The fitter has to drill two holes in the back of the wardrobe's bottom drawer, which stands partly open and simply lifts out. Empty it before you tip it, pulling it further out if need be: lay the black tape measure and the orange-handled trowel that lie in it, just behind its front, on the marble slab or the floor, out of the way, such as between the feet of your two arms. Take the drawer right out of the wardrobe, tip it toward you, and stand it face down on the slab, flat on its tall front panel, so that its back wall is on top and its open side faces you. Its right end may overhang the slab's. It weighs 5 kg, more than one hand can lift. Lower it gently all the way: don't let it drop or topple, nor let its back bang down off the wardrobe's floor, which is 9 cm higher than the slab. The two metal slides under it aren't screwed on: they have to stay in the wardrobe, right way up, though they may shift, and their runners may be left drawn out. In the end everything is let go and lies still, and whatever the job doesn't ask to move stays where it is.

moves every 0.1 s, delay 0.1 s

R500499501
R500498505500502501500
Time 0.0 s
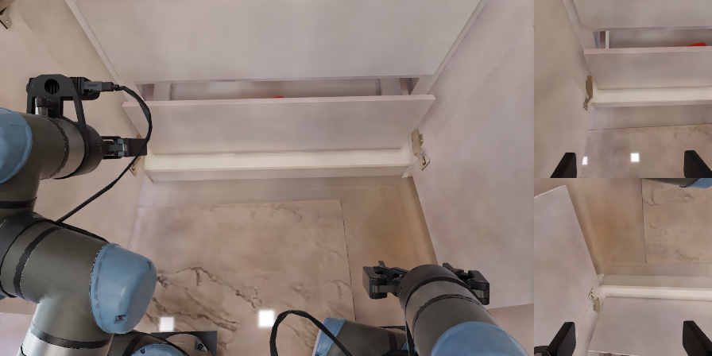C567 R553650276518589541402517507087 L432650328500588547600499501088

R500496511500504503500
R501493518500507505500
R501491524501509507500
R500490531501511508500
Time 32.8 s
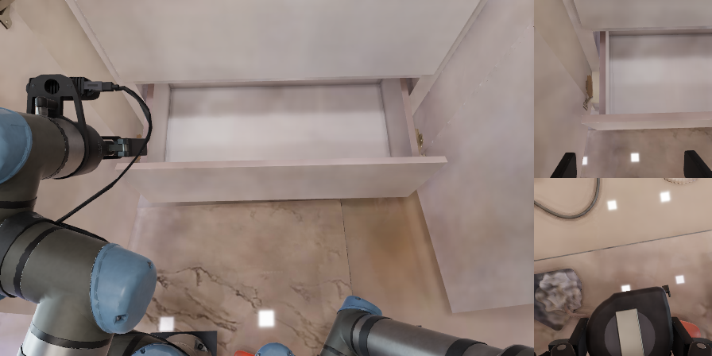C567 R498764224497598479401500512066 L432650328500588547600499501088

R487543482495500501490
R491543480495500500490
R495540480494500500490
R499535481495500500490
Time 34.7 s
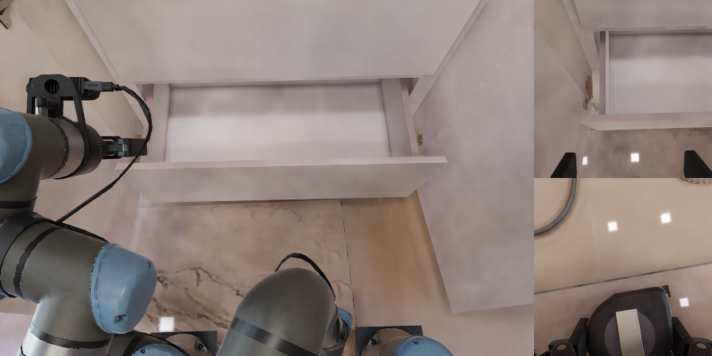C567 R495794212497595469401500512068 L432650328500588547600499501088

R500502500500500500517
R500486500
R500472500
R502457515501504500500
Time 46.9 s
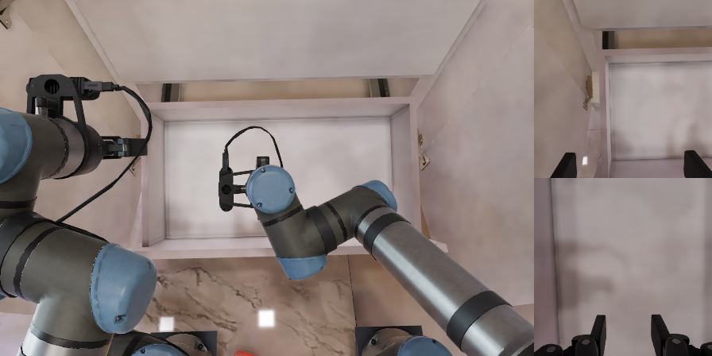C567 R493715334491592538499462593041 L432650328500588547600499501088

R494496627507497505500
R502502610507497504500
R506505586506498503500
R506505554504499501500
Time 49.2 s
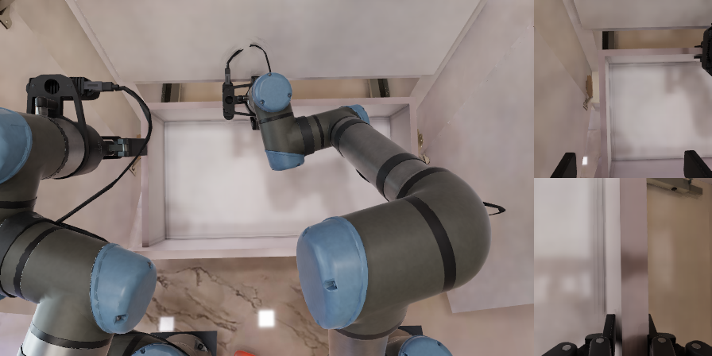C567 R487724397481586548498451587024 L432650328500588547600499501088

R500500500500500500493
R500500499500500500489
R500500499500500500489
R500499499500500500485
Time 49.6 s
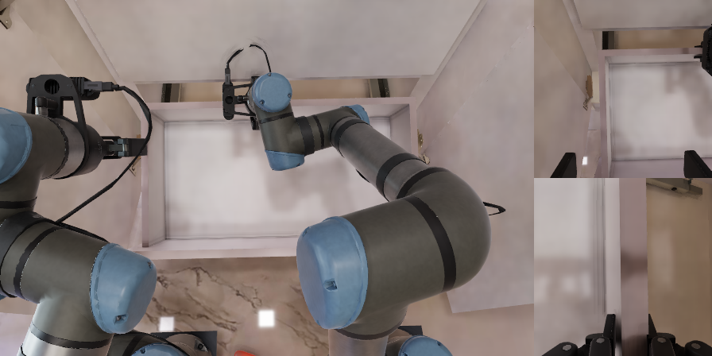C567 R487724397481586548498451587024 L432650328500588547600499501088

R500497499500500500485
R500495498500500500481
R500493498500500500481
R499489496501500500476
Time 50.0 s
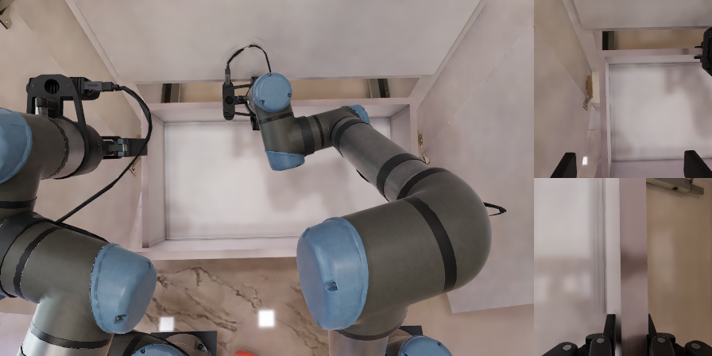C567 R487724397482586547498451587024 L432650328500588547600499501088

R499487494502500500476
R499484491502500500476
R499484491
R499484490502500500490
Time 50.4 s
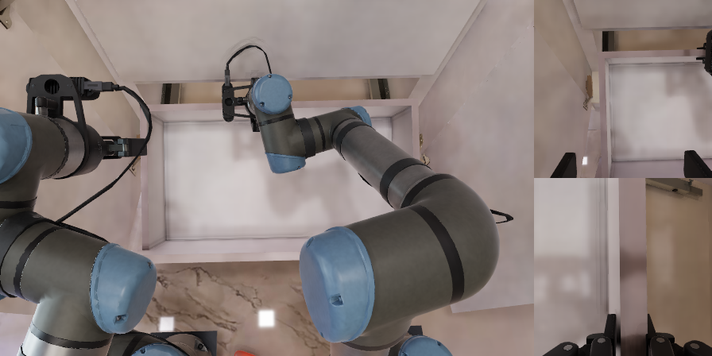C567 R487721394482586548498451587023 L432650328500588547600499501088

R498484490
R498484490503500500490
R498484490
R498484490
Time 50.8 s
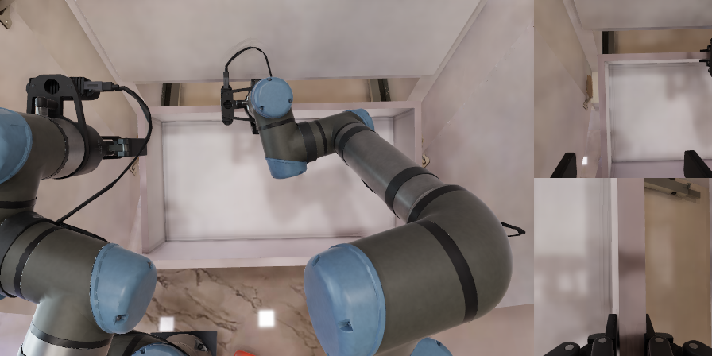C567 R487717390482585549498450587021 L432650328500588547600499501088

R498484489503500501490
R498485489503500501490
R499485489503500501490
R499486489
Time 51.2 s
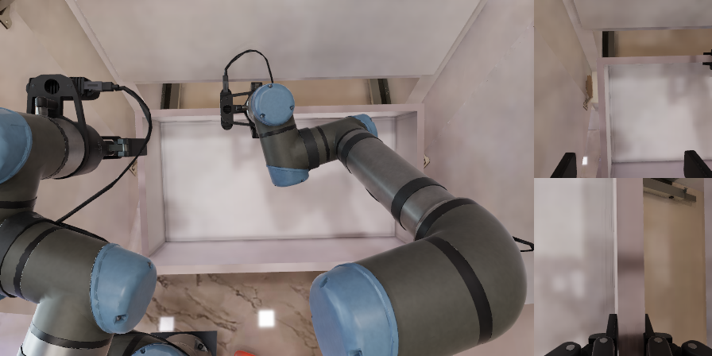C567 R488714386482584550498448586020 L432650328500588547600499501088

R499485489
R498486489503500500490
R498486489504500500490
R498487491505500500490
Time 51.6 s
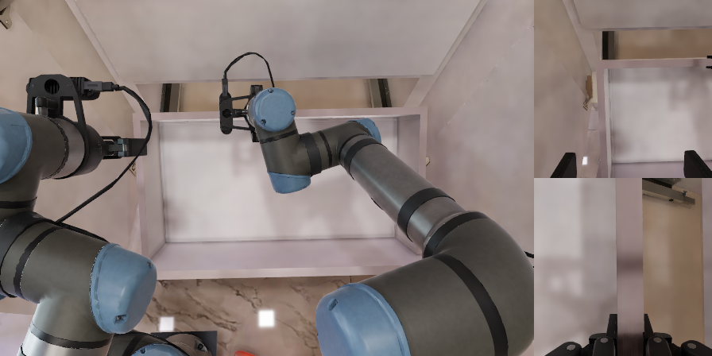C567 R488710382482584552498447585020 L432650328500588547600499501088

R498489493503500500490
R498492497
R498494499
R498494500
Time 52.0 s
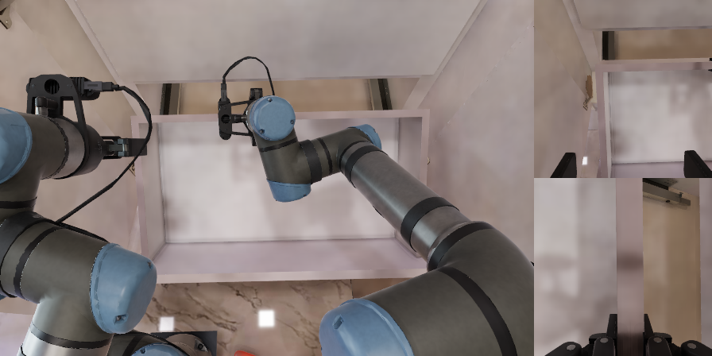C567 R488709379482583553498445584020 L432650328500588547600499501088

R498494501
R499495501
R499496502
R499496502
R499496502
R500495500502500501490
R500493498
R500491495503500501490
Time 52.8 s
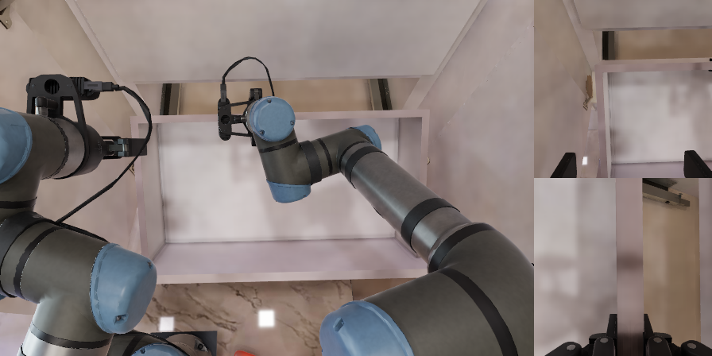C567 R488708379482582554498445583020 L432650328500588547600499501088

R500491494504500500490
R499489491505500500490
R499489490505500500490
R499488488504500500490
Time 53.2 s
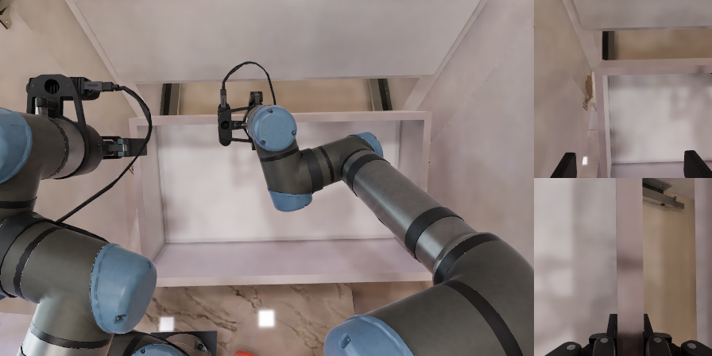C567 R488706376482580557498442581020 L432650328500588547600499501088

R499488487505500500490
R499488486505500500490
R499489488505500501490
R499490489504500501490
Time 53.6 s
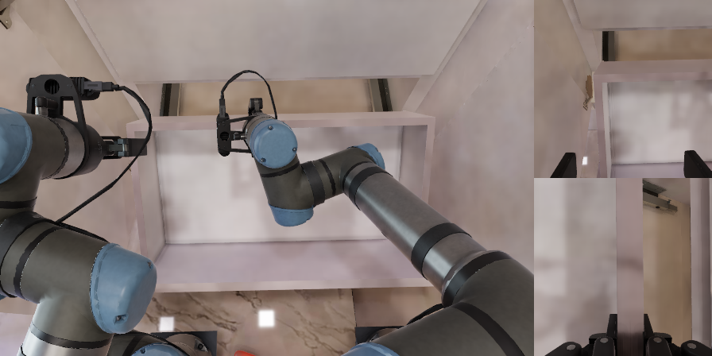C567 R488703370482577561498438578020 L432650328500588547600499501088

R499490488504500500490
R499490486504500500490
R499490487504500500490
R499491488504500501490
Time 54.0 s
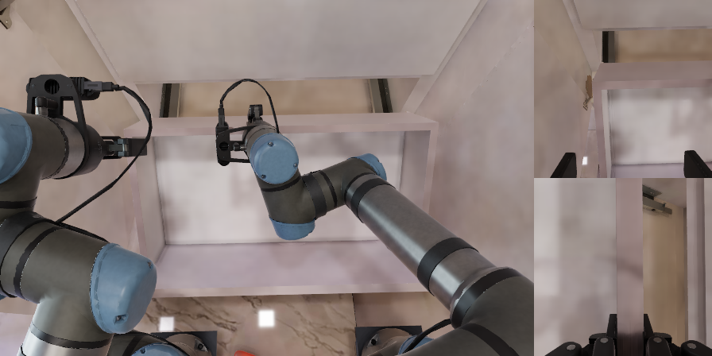C567 R488701366482575564498435576020 L432650328500588547600499501088

R500491487504500500490
R500491486505500500490
R500492487504500500490
R500492488504500500490
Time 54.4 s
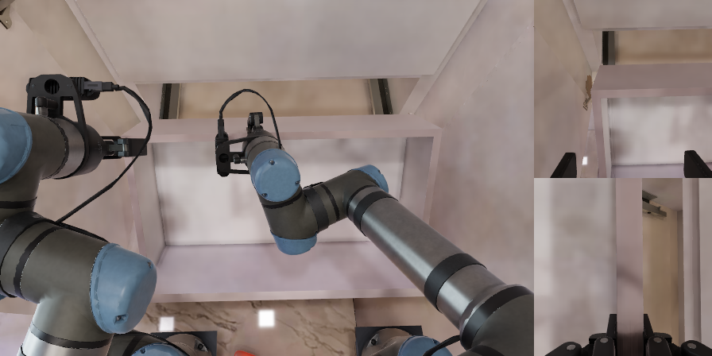C567 R488698361481572567498431573020 L432650328500588547600499501088

R500493487504500500490
R500492485505500500490
R500493487504500500490
R500494487504500500490
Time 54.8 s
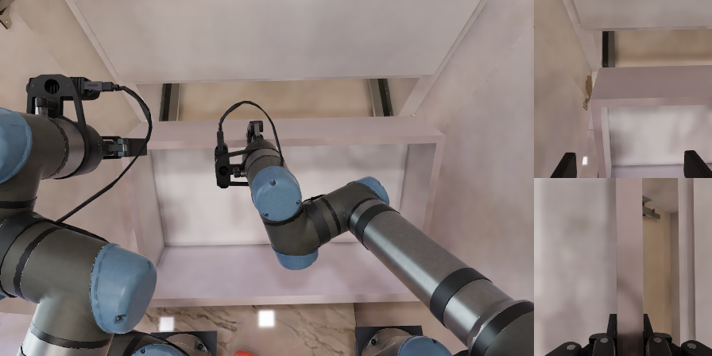C567 R488696356481568570498428569020 L432650328500588547600499501088

R500494486504500500490
R499493484504500500490
R500494486503500500490
R500495487504500500490
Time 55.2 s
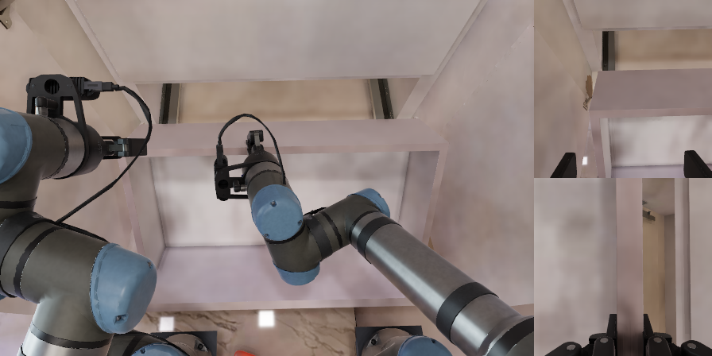C567 R488694350481565573498425566020 L432650328500588547600499501088

R500494486505500500490
R500494485505501500490
R500495486504501500490
R500495487504500500490
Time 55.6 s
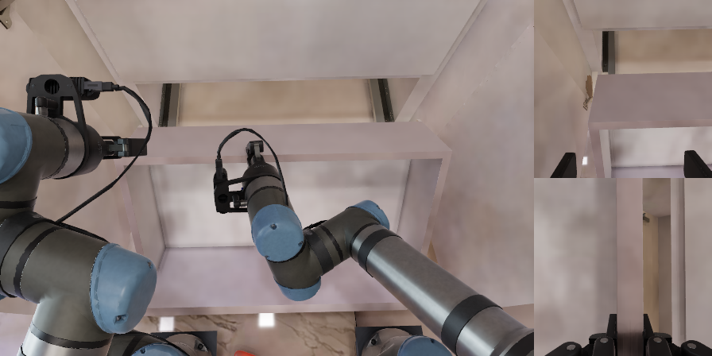C567 R488693345481562576498422562020 L432650328500588547600499501088

R499495486504500500490
R499495485505500500490
R500495486504500500490
R500495486504500501490
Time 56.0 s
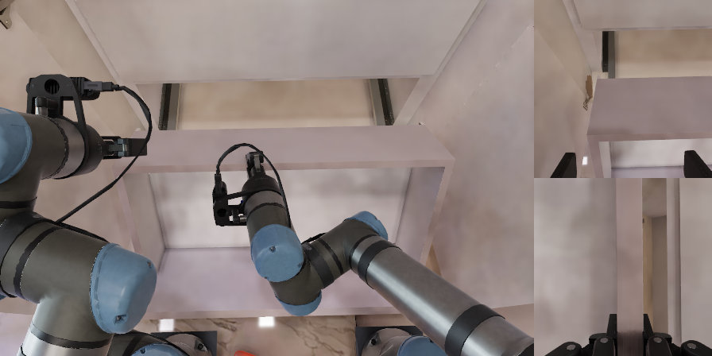C567 R488692340481558579498419559020 L432650328500588547600499501088

R500495485504500500490
R500495484505500500490
R500495486504500500490
R500496487504500501490
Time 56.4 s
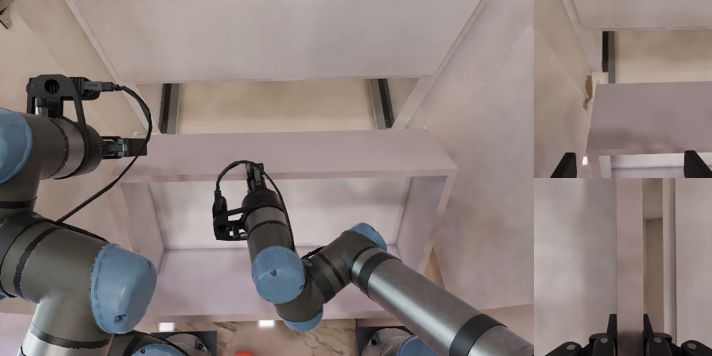C567 R488691334481554582498416555020 L432650328500588547600499501088

R500496486504501500490
R500496485505500500490
R500496486504500500490
R499496486504500501490
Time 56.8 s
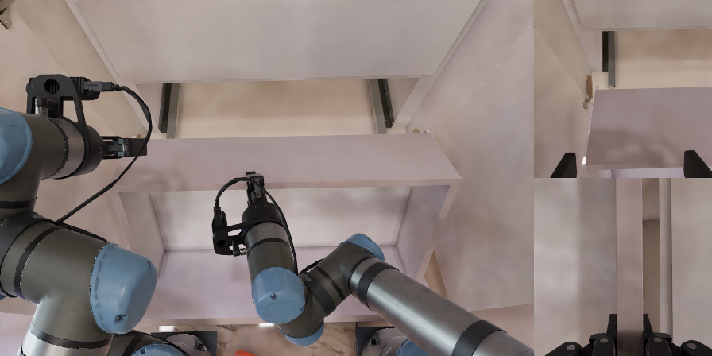C567 R489690329481550584498414551020 L432650328500588547600499501088

R500496485504501500490
R500496484505500500490
R500496487504500500490
R500497487504500501490
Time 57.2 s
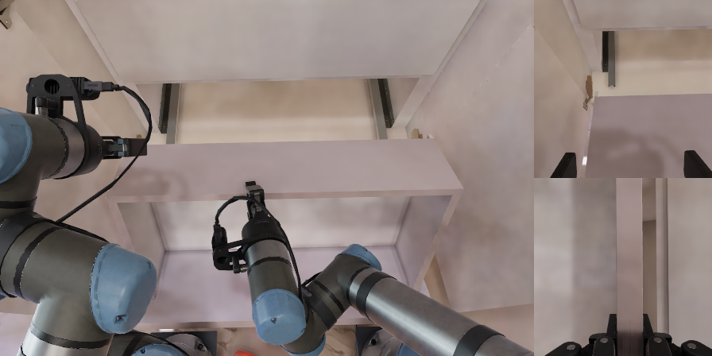C567 R489690324481547586498412548020 L432650328500588547600499501088

R500497486504501501490
R499497484505500501490
R499497486504500500490
R499497486504500500490
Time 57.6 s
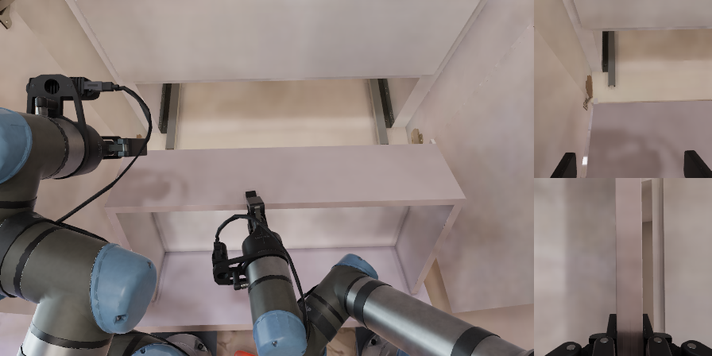C567 R489689318481543588499410543020 L432650328500588547600499501088

R500498486504500500490
R500498485504501501490
R500498487504501501490
R500498486503501501490
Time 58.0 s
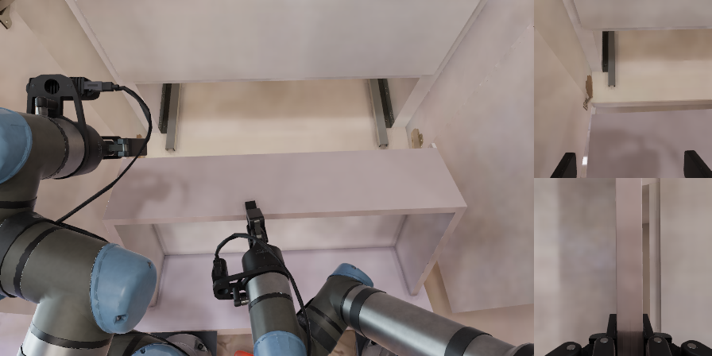C567 R489689312481539590498408540020 L432650328500588547600499501088

R500498485504500500490
R500499484504500500490
R500499486504500501490
R501500486503500501490
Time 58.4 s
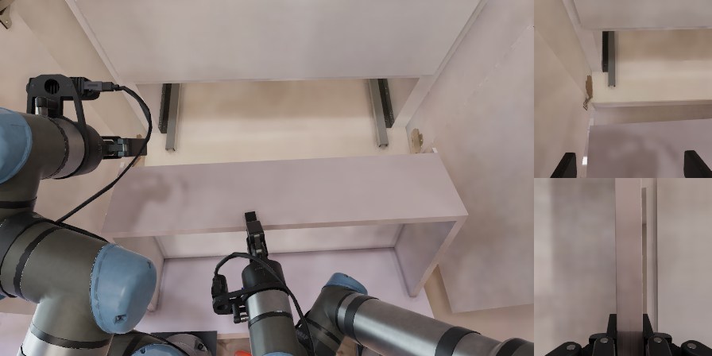C567 R489690307481536591498407536020 L432650328500588547600499501088

R500500485503500501490
R500501484504501500490
R500500486503501500490
R500501486503501500490
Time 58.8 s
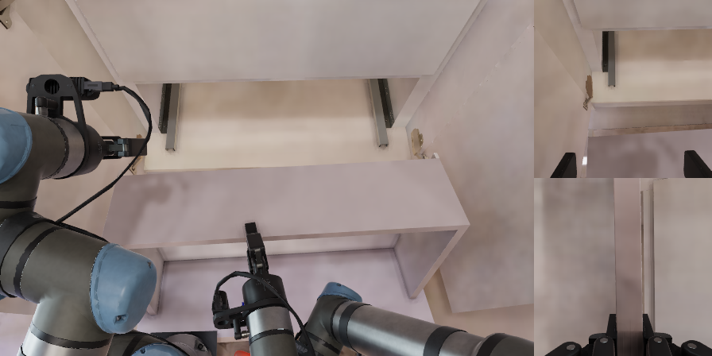C567 R489690301481532593499405532020 L432650328500588547600499501088

R500502486503500500490
R500502484504500501490
R500502486
R500503486502500500490
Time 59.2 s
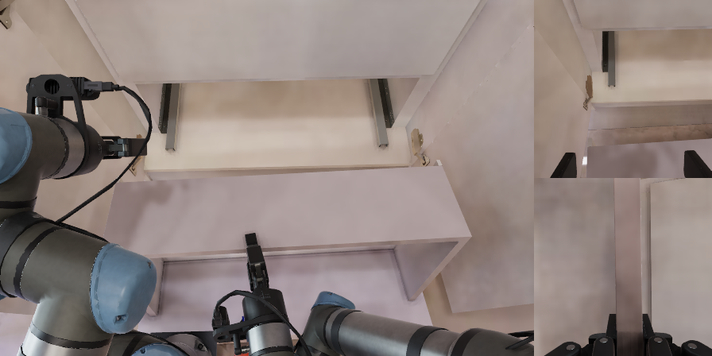C567 R489691296481529594499404529020 L432650328500588547600499501088

R500503486503500500490
R500504484503500500490
R500503486503500500490
R500504486
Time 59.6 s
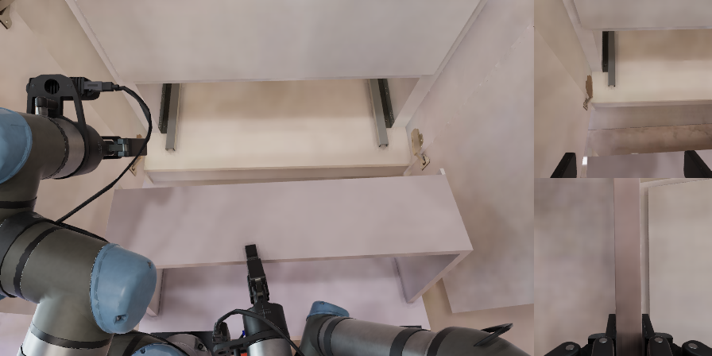C567 R489692291480526595499403526021 L432650328500588547600499501088

R500504486503500500490
R500504485
R501504486503501500490
R501503491
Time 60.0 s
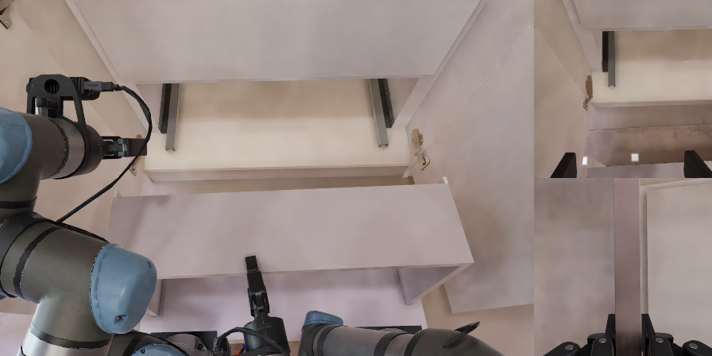C567 R489693286480523595499403523022 L432650328500588547600499501088

R501503492
R500502493501500500490
R500503491502500500490
R500503492
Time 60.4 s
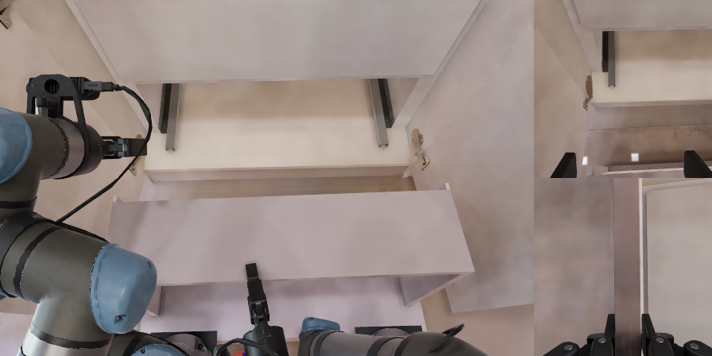C567 R489695283480522596499402522022 L432650328500588547600499501088

R501503492
R501503493501501500490
R501503493
R501502496
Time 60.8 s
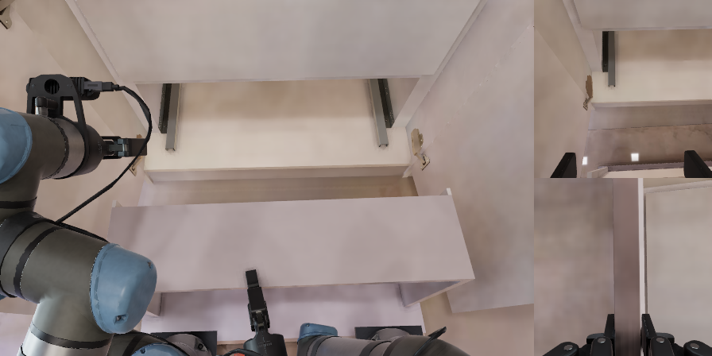C567 R489696280480520596500402520023 L432650328500588547600499501088

R500502497501500500490
R500502497
R500502496
R500502496
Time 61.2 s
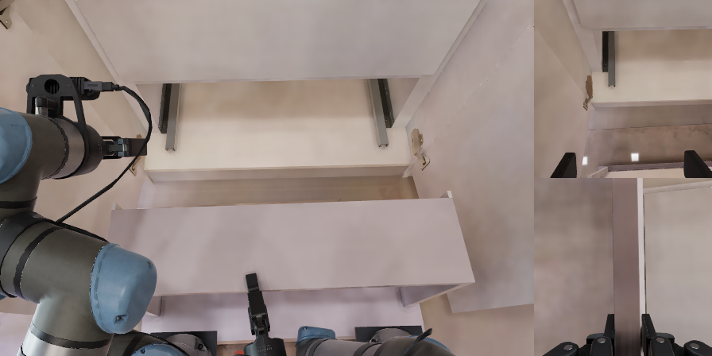C567 R489696278480519596500402519023 L432650328500588547600499501088

R500502497
R500502497501500499535
R500501497501500499535
R501502497501500499535
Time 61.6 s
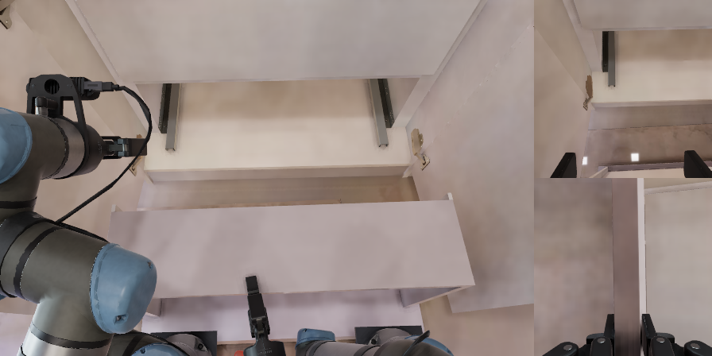C567 R489697277480518596500402519026 L432650328500588547600499501088

R501502498501500500528
R501502499501500500515
R500502498
R500502498
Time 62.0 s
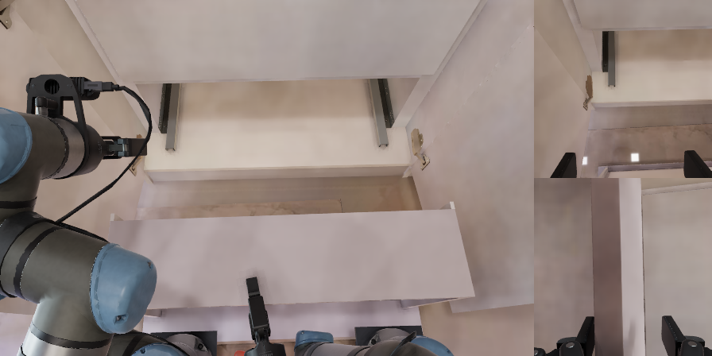C567 R490697276480517596501402518058 L432650328500588547600499501088

R500503498
R500503498
R500503498
R500503498
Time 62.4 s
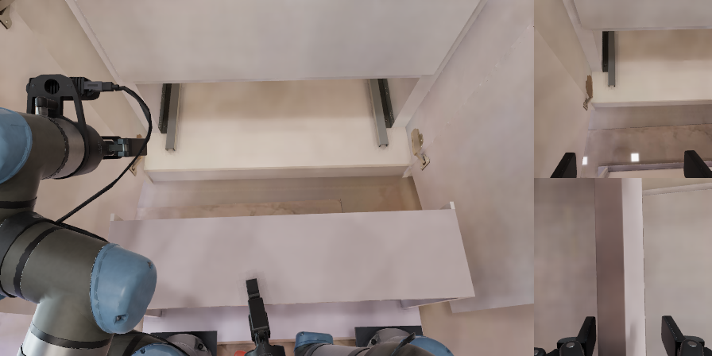C567 R490697275480517596501402518058 L432650328500588547600499501088

R500502498
R500503497501501499500
R500503497
R500503499
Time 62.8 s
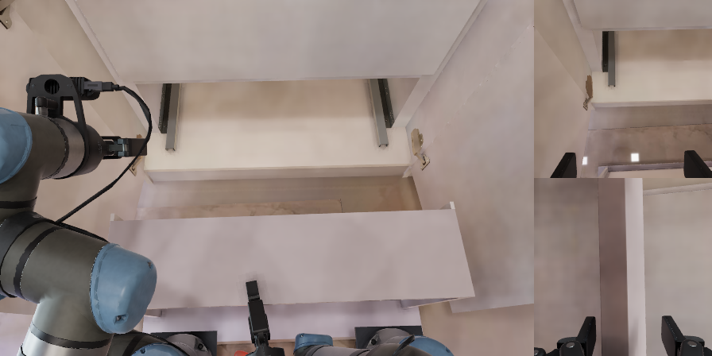C567 R490698275480517597501401517058 L432650328500588547600499501088

hold
hold
hold
hold
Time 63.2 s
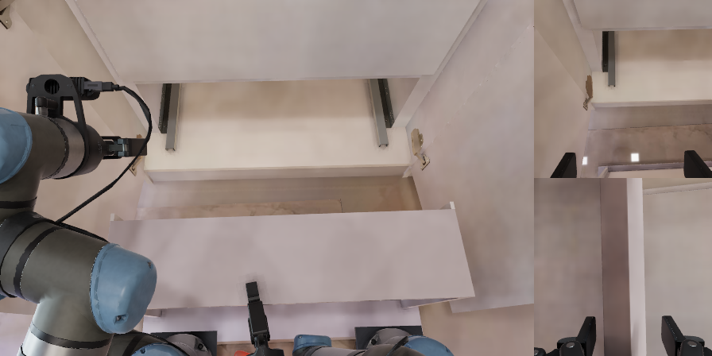C567 R490698274481516597501401517058 L432650328500588547600499501088

hold
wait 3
R501499494
R502498488
R503496483
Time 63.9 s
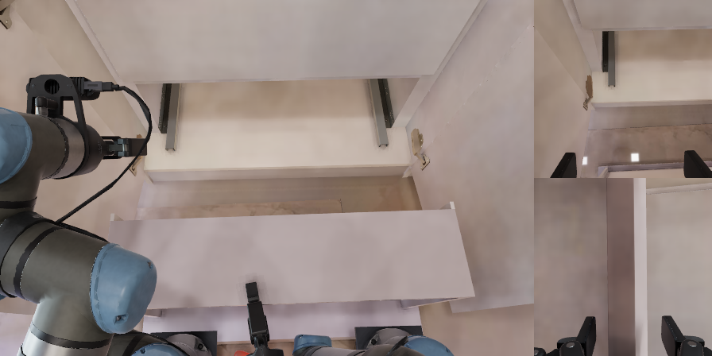C567 R490698274481517597499401517058 L432650328500588547600499501088

R503496483
R503496483
R503496483
R503496484
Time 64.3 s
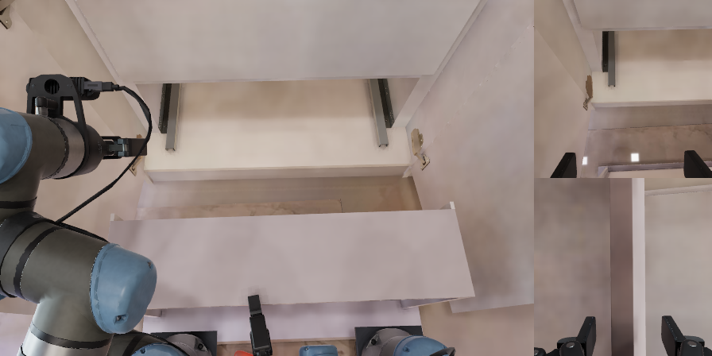C567 R491697268481517597499401517058 L432650328500588547600499501088

R503496487
R501488487
R500479486
R499466491493500501500
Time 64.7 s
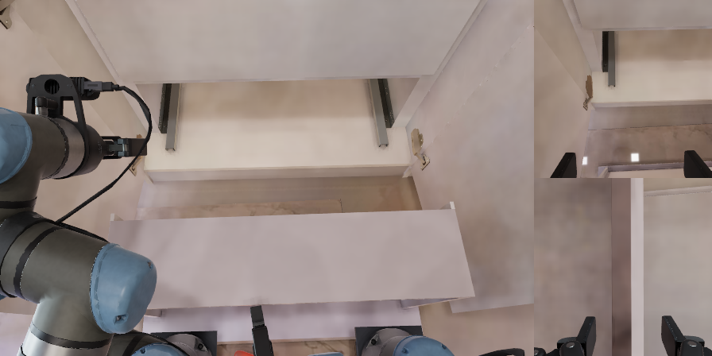C567 R492695263481517597499401517058 L432650328500588547600499501088

R500461498487501500500
R500459504482501499500
R500461506483501499500
R500469506486501499500
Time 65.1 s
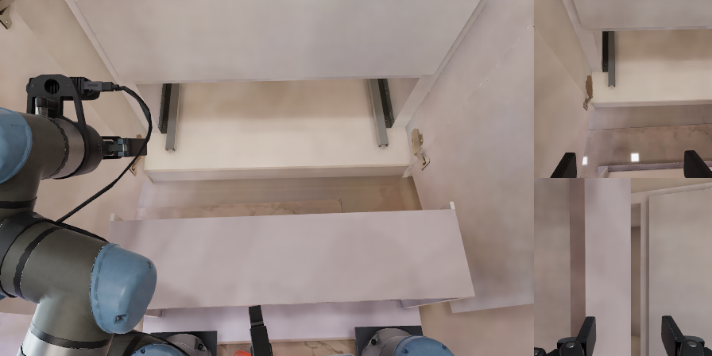C567 R492682262482532593498405532058 L432650328500588547600499501088

R500476505489501500500
R500488502494501500500
R500494501
hold
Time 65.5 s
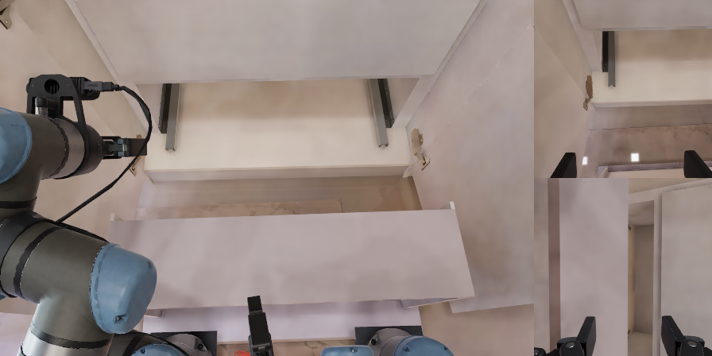C567 R492675263484543589497410543058 L432650328500588547600499501088

hold
hold
L491529496491500502500
L470591481472499505500
L451641456454498503500
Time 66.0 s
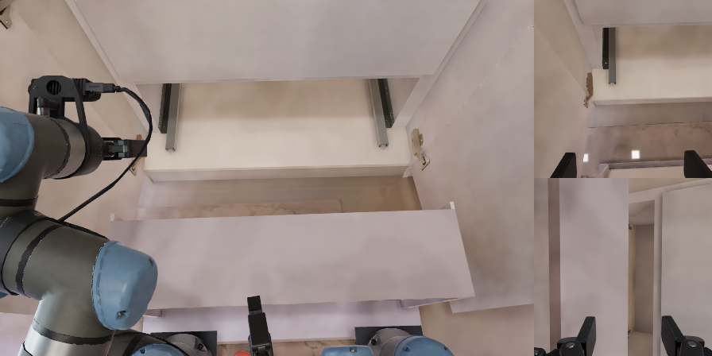C567 R492674263484543589497410544058 L430656327499591541600501501088

L463604462466498501500
L476566465477498497500
L493523485492500499500
L494518488493500499500
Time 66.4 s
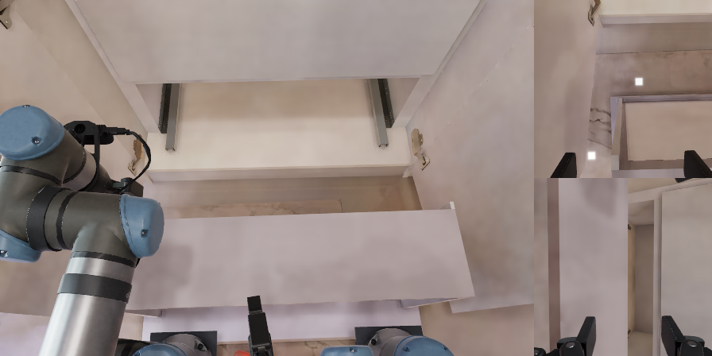C567 R492674263484543589497410544058 L418690314499600503600501502088

hold
hold
hold
L497504499500500500482
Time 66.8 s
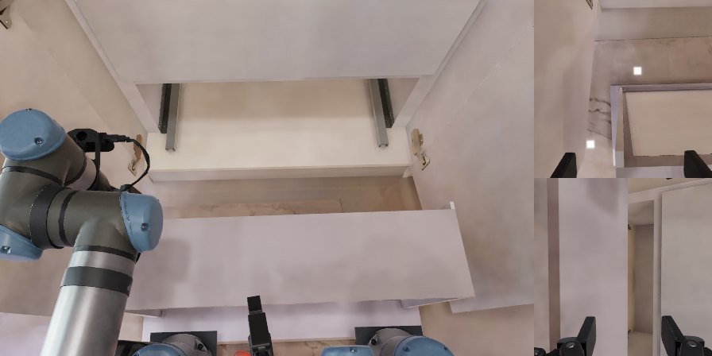C567 R492674263484543589497410544058 L418693312500600500600500502088

L495508498500500500482
L495509497500500500483
L496509498500500500483
L497509499500500500484
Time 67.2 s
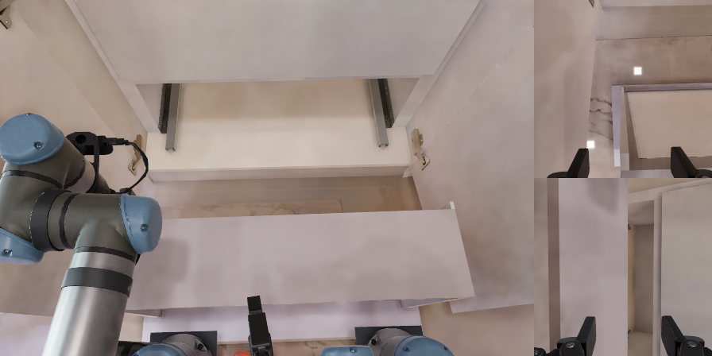C567 R492674263484543589497410544058 L416695312500600500600500502070

L497510500500499500485
L498509500500500500483
L499509500500500500484
L499508500500500500484
